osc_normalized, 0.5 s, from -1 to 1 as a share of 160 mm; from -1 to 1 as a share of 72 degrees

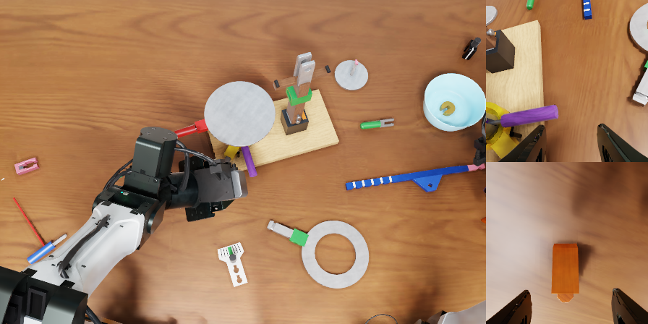R 248 -424 74, -13 -8 -99, 46 -89 1, 49. L 276 53 96, 26 -77 -58, -96 -17 -22, 33. Camera 35 35 898, 33 1 -94, 1 -100 0

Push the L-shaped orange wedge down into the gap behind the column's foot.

[-0.015, -0.006, -0.070, 0.000, 0.000, 0.000, -0.07, 0.000, 0.000, 0.000, 0.000, 0.000, 0.000, 0.31]
